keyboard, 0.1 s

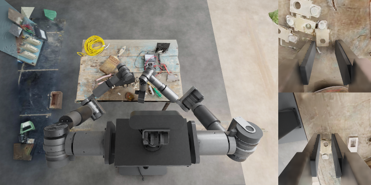R 37 1178 409, 1 100 0, 16 0 99, 12. L -94 1191 503, 2 100 -1, 97 -2 25, 22. Camera 1203, 1 94 35, 100 -1 0

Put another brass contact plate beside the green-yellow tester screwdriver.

R> x3 L> x1
